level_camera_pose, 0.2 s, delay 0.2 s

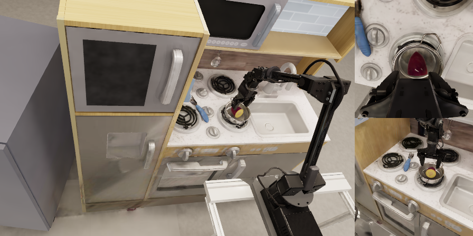R 392 682 630, 0 100 0, 89 0 45, 46. Camera 767, 18 78 60, 97 -22 0
R598670407500600500589500545046

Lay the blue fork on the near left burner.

R584672410500600500588500547045
